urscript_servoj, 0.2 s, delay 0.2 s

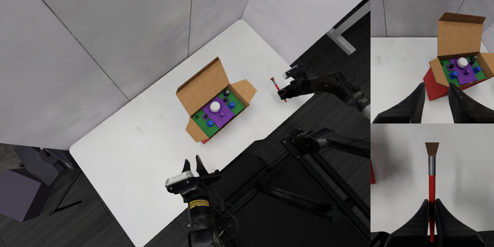R joints -13 69 -42 10 51 -12, 245 -338 156, 31 8 -95, -13 -98 -13, 7. L joints -23 55 -65 -10 52 -10, 260 179 368, 67 -42 -61, -28 -90 32, 30. Camera 280 197 948, 15 -13 -98, -62 -78 1
servoj([-0.2279, 1.2122, -0.7363, 0.1819, 0.8888, -0.2028]) # right
rq_move(236) # right
servoj([-0.4011, 0.9653, -1.1322, -0.1801, 0.9001, -0.1766]) # left
rq_move(178) # left

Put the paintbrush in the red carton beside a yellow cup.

servoj([-0.0516, 1.1267, -0.9290, 0.3068, 1.0424, -0.3375]) # right
rq_move(255) # right
servoj([-0.7910, 1.0858, -1.3935, 0.0925, 0.9147, -0.7649]) # left
rq_move(176) # left
